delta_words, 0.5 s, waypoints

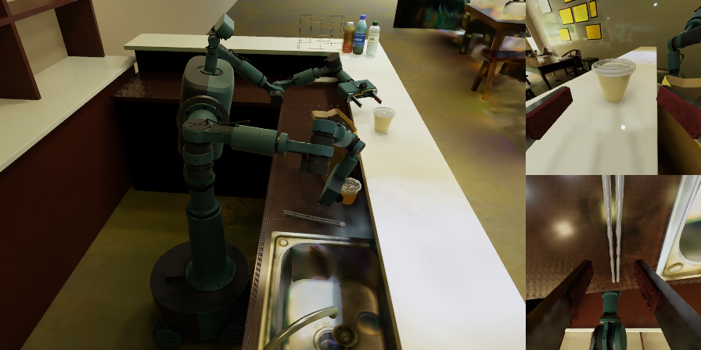R 210 858 1062, -34 93 13, -35 1 -94, 40. L 443 624 1445, 34 15 -93, -94 1 -34, 86. Base. Camera 1112, 0 56 83, 100 0 0

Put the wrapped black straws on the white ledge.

R left 21 down 61 away 7 ccw 2 open 1 L right 0 tipaway 0 close 1 B500500500
